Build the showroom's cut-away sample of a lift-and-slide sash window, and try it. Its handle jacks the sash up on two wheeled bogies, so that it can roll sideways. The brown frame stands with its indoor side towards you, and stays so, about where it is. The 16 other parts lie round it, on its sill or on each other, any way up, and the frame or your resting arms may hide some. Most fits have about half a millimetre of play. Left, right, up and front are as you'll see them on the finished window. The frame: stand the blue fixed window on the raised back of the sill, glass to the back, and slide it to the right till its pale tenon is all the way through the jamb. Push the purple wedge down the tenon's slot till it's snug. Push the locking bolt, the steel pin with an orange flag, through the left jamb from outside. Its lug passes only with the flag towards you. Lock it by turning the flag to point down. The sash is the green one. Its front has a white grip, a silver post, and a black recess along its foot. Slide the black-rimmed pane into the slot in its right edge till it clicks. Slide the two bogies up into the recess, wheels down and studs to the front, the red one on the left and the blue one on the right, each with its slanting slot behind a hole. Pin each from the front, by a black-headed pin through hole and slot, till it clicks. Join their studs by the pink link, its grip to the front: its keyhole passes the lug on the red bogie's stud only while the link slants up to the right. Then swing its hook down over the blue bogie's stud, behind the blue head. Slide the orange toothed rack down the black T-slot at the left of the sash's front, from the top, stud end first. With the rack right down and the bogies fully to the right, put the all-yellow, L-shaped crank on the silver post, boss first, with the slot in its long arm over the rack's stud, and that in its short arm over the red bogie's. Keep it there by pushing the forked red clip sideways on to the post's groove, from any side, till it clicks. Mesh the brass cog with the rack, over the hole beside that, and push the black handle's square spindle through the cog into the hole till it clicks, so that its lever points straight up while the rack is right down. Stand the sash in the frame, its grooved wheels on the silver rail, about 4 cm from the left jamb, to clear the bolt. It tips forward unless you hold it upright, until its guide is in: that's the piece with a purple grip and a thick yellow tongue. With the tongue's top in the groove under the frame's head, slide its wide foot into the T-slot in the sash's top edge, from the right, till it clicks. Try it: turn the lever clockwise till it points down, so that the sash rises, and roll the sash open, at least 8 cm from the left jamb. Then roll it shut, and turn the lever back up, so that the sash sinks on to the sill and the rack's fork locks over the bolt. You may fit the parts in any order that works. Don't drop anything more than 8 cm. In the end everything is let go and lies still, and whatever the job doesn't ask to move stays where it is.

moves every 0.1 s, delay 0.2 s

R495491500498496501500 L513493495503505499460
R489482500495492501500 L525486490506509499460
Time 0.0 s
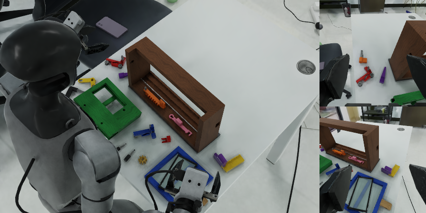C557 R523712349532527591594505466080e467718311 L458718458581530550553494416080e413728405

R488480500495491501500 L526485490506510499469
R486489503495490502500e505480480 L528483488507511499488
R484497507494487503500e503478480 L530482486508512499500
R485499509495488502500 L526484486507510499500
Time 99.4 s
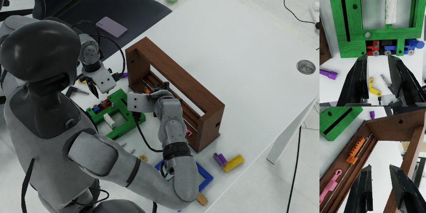C557 R499721412484562577505423563024e510699330 L457743423515597480417502445027e408686437

R521479503507511504500 L504493488501516500500
R523481505507512504500 L505494485502519501500
R526483507507513504500 L507494482502523500500
R525485508507513504500 L507496481502523500500
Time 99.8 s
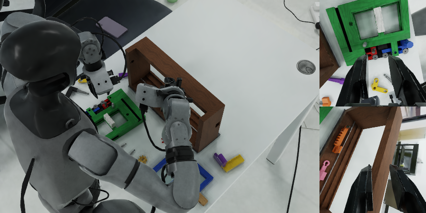C557 R507712412493554584517418554024e510698327 L458738418511597479407502463028e410684437

R522492513507512504500 L507498481502522501500
R520497518506510503500 L507499480503523501500
R513500513504506501500 L507501481503523500500
R508503506501504500500 L507502481503522500500
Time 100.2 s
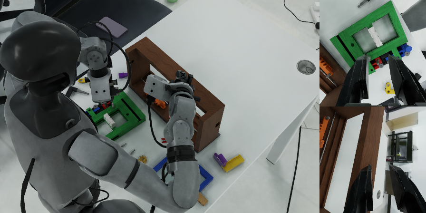C557 R514708415502546589529415544024e509699328 L461736410505597478400503491028e417685438

R504501501 L508504481503522500500
R502500501 L508505481503522500500
L508507482503522500500
L508508482502522500500
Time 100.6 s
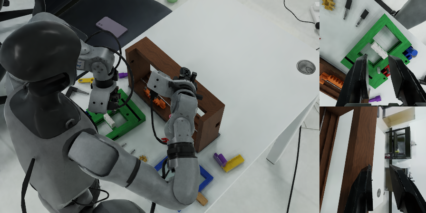C557 R516709418505545589532415541024e509700331 L464736402499598480402503519028e426686438

L508510482503522500500e528497493
L508511482503522500500e529496491
L507515481503522501500
L506518483502520501500
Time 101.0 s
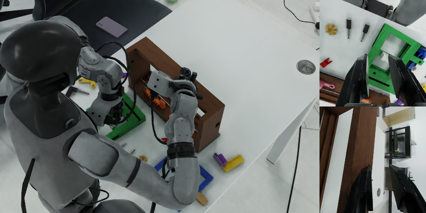C557 R516709418506545589532414541024e509700331 L466738395494598484411502546028e436687435

L505513490502514500500
L504512495501509499500
L502512496501506500500
L502513495500505500500
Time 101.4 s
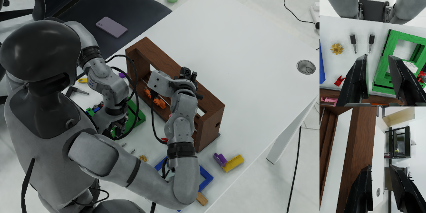C557 R516709418506544589532414541024e510700331 L468743389490599487424501564028e444688431

L502511496500504500500
L501509497500504500500e506499496
L501508497501503499500e506498497
L500507498501503500500
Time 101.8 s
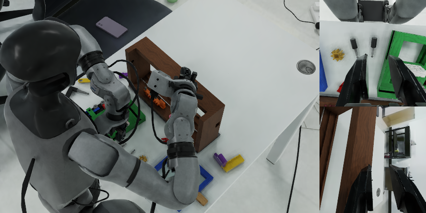C557 R516709418506544589532414541024e510700331 L468747388489599488427501569028e446689430

L500506497
L501506498500502500500
L501506497
L501504498
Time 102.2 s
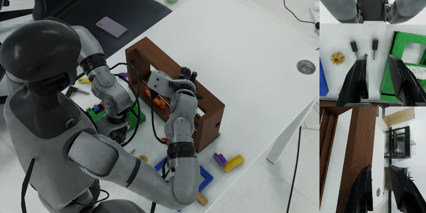C557 R516709418506544589532414541024e510700331 L469749387489599489429500571028e447689429

L501502499
hold
hold
hold
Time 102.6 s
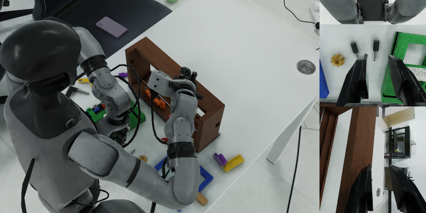C557 R516709418506544589532414541024e510700331 L469750387489599489430500571028e447690428

L499509498500502500500
L498516498
L498518498501502500500
L499515499
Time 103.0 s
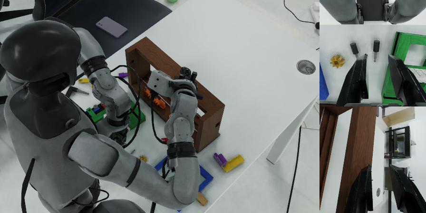C557 R516709418506544589532414541024e510700331 L469752386489599489431500572028e448691428

L499512500
L499510500
L499508500
L499508499
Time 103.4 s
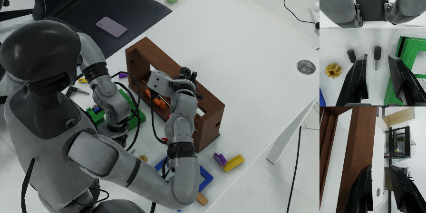C557 R516709418506544589532414541024e510700331 L468757386489599490432500573028e448694427

L499508499
L499506500
L499504499
L499504499
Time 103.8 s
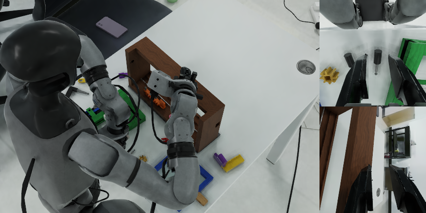C557 R516709418506544589532414541024e510700331 L468760385489599490432500573028e448695426

L500503500
hold
L499500499500501500472
L499500499500501500472
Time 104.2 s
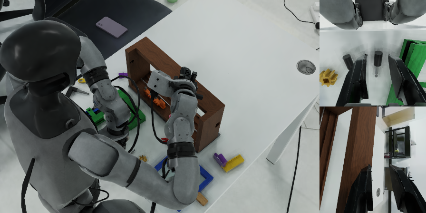C557 R516709418506544589532414541024e510700331 L468761385489599490432500573028e448696426

L499500499500501500486
L500500499499500500490
L500500499500500500490
L500500499500500500490
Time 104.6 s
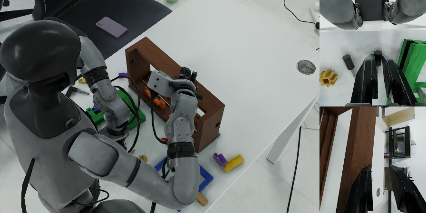C557 R516709418506544589532414541024e510700331 L468761385489599490432500573010e448696426

hold
hold
hold
hold
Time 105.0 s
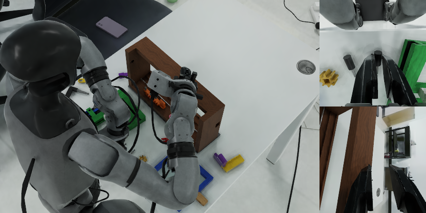C557 R516709418506544589532414541024e510700331 L468761385490599490432500573010e448695426

L499489500
L499478500
L498479496496497502491
L496487491492493505491
L496492489489490506491
L496492489489490507491
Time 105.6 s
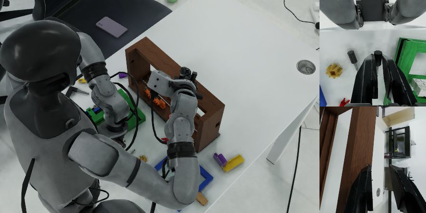C557 R516709418506544589532414541024e510700331 L467756385489599488431501572010e448693427

L497491488488490507491
L498490487487490507491
L499488485485488507491
L501486484484487506491
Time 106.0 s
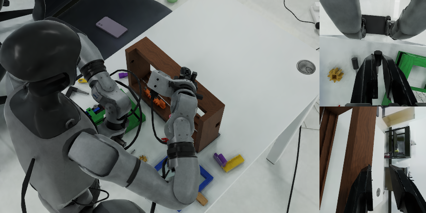C557 R516709418506544589532414541024e510700331 L465754381481595474423502563010e445695428

L502484482483487506491
L504483483482487506491
L506481483482487506491
L507480484482487505491
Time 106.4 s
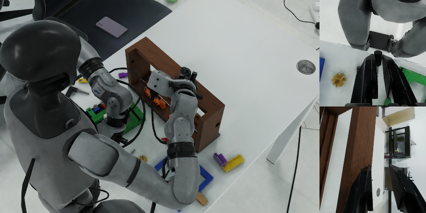C557 R516709418506544589532414541024e510700331 L464750375478586455414505551010e442698430

L508479485481487504491e488512500
L510478486481487504491e487513500
L512476488481487503491
L513475490481487502491
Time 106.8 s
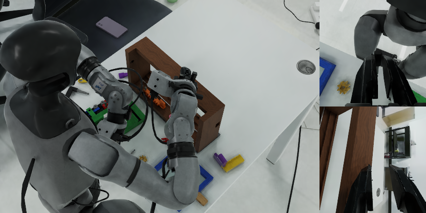C557 R516709418506544589532414541024e510700331 L465744369481573434407507535010e438701430

L514475492481487502491
L515475493481487501491
L516474495481487501491
L517474497481486500491
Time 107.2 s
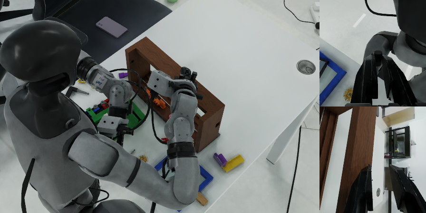C557 R516709418506544589532414541024e510700331 L468737366489556418402508518010e434705430

L517474500481486500491
L517475503481486499491
L518475506481485498491
L518475508482485498491
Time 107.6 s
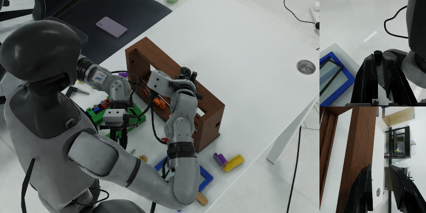C557 R516709418506544589532414541024e510700331 L473730364502537407400507500010e430708429

L518476511482485498491
L517478513482485498491
L514483513486487497491
L510487511491490497491
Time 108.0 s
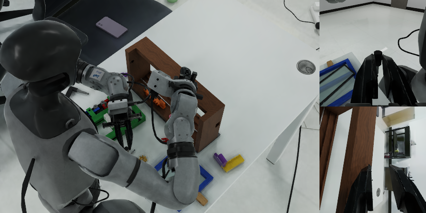C557 R516709418506544589532414541024e510700331 L479723366520517403402505481010e426711428

L507489509493493498491
L505490507494494499491
L505491507494494499491
L505492507494494498491e494506495
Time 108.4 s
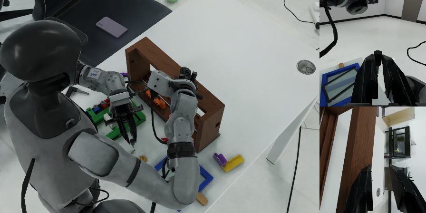C557 R516709418506544589532414541024e510700331 L483720369531506405405504469010e423713427

L503493504495497498491e496506495
L502495503498498498491
L500497501
L500498500
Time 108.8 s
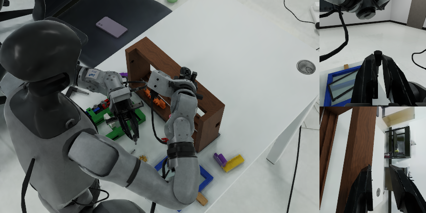C557 R516709418506544589532414541024e510700331 L484718371537500407407502463010e421715426

L499498500
L499498500
L499498500
hold
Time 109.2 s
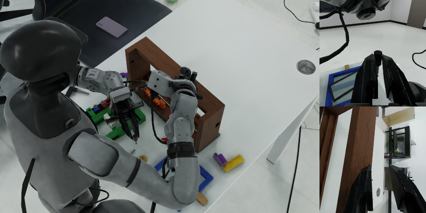C557 R516709418506544589532414541024e510700331 L484718371537500407407503463010e421715426

L504495508495494499491
L508492516490488499491
L510491524487483498491
L510492528487482497491
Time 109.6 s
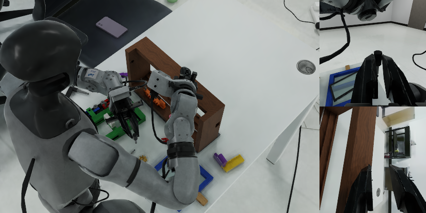C557 R516709418506544589532414541024e510700331 L485717372540497408408502460010e420715425

L508494530488481497490
L506495531489481497490
L503499532490480497490
L501501533491479497490
